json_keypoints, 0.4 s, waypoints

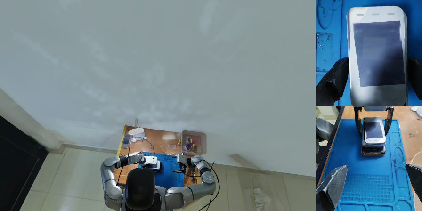R 230 -169 99, 7 82 -57, 100 -9 -1, 81. L 244 -23 17, -6 -49 -87, -100 9 1, 71. Camera -104 -45 1241, 57 -2 -82, -1 -100 2
{"right": {"points": [221.8, -267.1, 167.6, 179.4, -164.4, 99.5, 280.2, -173.7, 98.0]}, "left": {"points": [250.6, 36.2, 121.1, 198.4, -19.1, 17.6, 289.3, -27.1, 16.3]}}

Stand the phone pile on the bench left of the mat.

{"right": {"points": [221.6, -266.9, 167.4, 178.9, -164.2, 99.3, 280.6, -173.6, 98.0]}, "left": {"points": [249.8, 39.5, 142.7, 219.5, -17.8, 38.5, 270.2, -21.5, 38.2]}}
